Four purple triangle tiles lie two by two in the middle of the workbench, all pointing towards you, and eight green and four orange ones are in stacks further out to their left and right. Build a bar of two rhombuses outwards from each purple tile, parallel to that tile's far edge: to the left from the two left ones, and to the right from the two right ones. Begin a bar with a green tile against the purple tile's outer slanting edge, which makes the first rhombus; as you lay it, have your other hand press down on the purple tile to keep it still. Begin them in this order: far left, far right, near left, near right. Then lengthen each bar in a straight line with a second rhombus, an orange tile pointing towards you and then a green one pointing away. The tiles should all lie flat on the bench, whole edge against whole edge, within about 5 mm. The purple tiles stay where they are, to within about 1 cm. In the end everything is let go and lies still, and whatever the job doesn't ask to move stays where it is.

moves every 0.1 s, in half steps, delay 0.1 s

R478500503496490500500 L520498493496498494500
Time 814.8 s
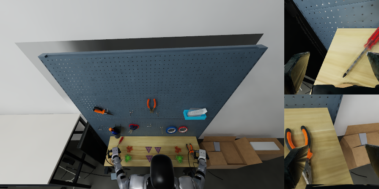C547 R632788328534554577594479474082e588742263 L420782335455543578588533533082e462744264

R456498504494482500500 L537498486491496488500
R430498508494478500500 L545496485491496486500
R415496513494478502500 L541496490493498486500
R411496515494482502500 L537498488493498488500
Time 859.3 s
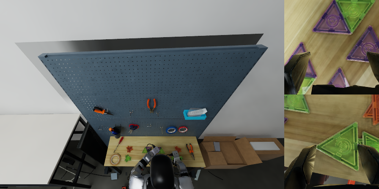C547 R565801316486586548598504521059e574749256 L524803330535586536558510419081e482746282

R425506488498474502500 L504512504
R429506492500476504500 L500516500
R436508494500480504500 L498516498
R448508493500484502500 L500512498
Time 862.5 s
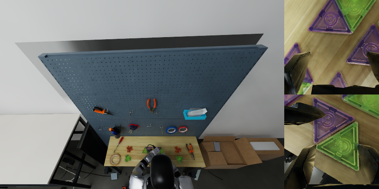C547 R540809313470586541587507550059e568751260 L524807330535586537558512419081e484746282

R492502504500500500504
R494500504
R496502502500500500490
hold
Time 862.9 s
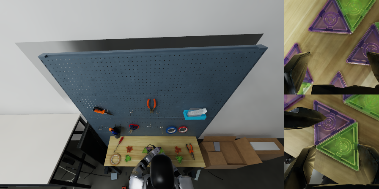C547 R539809313470586541587507549059e567751261 L524807330535586537558512419081e484746282

R500500502500500500504
R500500502500500500506
hold
hold
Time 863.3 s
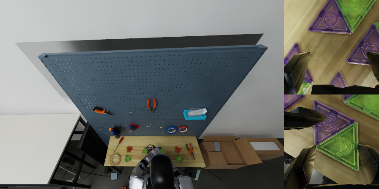C547 R539809313470586541587507549059e567751261 L524807330535586537558512419081e484746282

hold
hold
R500500502500500500516
R500500500500500500516
R504492496500500500510 L504494506500502498500
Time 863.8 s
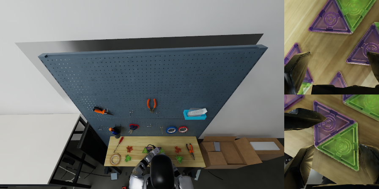C547 R539809314470586541587506549069e567751261 L524807330535586537558512419081e484746282

R506482492 L509486514502502498500
R515472483 L509476516
R525468477 L511468517506500496500
R532470494500512498500 L487462521504484494500
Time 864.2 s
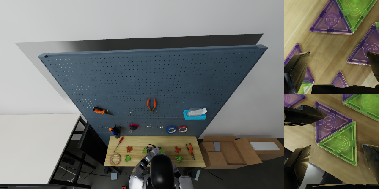C547 R540806312471586541587506549074e568751259 L524806330534586537557512419081e484746283

R533472512498526500500 L459462522502468494500
R541480524496536498500 L439468523498456494500
R544482528496538498500 L433470524498454494500
R546486530498538498500 L431474526500454494500
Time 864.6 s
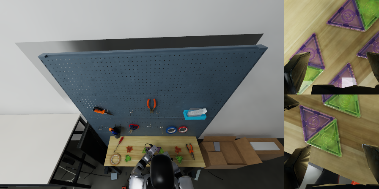C547 R547802314479587544593505536074e567751258 L517802332528586542571510430081e482747280

R548490529498538498500 L431476524500454492500
R548492529496536498500 L429480524500454494500
R549496525494536498500 L427482524500454494500
R549500523494538500500 L427486522498454494500
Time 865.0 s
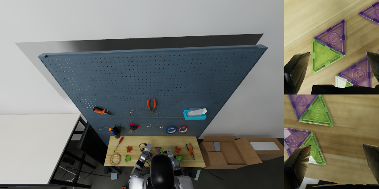C547 R555799321490587547599503514074e564752262 L505800334518587546588507452081e480748277

R547500523494538500500 L429486522498454494500
R547502525494538498500 L429488522498452494500
R547502525494536498500 L427490520500452494500
R549506525494536498500 L427492520500454494500
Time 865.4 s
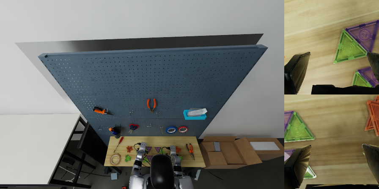C547 R562799327501588547599504490074e560751268 L492799337506588546598505478081e480748277

R549506525494536498500 L427494520498454496500
R549506525496538498500 L429496522498454496500
R547506525496538498500 L427500520498454494500
R548508527496538498500 L425502518498454494500
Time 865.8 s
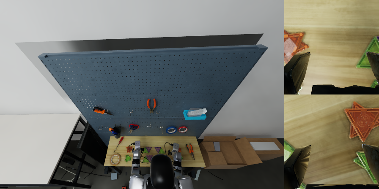C547 R570799332511590543595503468074e558750276 L480799339494590544600503506081e481747279

R546510528496534498500 L429502518500456496500
R531508516496522500500 L451498517502470498500
R531508512498520498500 L457500514502474498500
R529504516498520498500 L459498516502476498500
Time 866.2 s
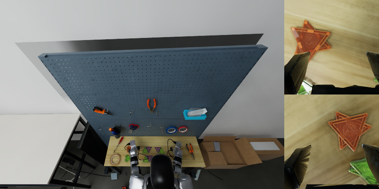C547 R577801335519591537587503450074e558747283 L469801340487591539596502528081e480746283

R527502523500518498500 L459498518502474498500
R523502517500516498500 L465498516502478500500
R519502513500514498500 L471498516502480500500
R517500515500512498500 L475496515504482500500
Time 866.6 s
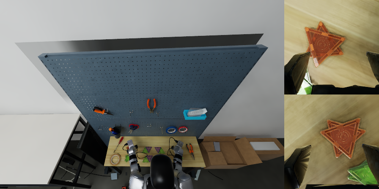C547 R580803337523592533581502441074e559745287 L463803341482592535591502541081e479744287

R517498515500512498500 L477496515504484500500
R515498513500512498500 L477494515504484500500
R515498513502512498500 L479494515504484500500
R515498515502510498500 L481494515504484500500
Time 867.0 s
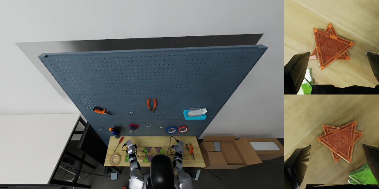C547 R583804338525592530576500435074e560743290 L460804341479592532587502550081e479742289

R511496513502506498500 L485492515504490500500
R505494512 L489490517506494500500
R503492510 L493488516506498502500
R503490512 L493486518506500502500
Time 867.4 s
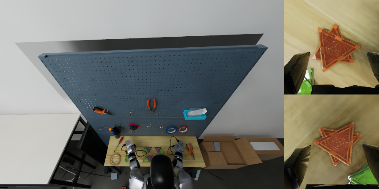C547 R584804338527592528573499432074e561742291 L459805341478593530584502554081e478741291

R503490512 L493484518506500502500
R503490512 L495486516506500502500
R503492512 L497490512
R502494508 L497492510
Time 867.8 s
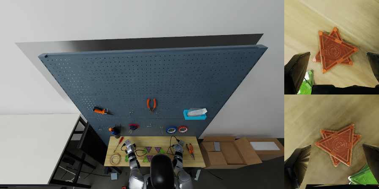C547 R584804339527592529573500432074e561742291 L458804342478592531584502555081e478741291

R500496504 L498496506
hold
hold
hold
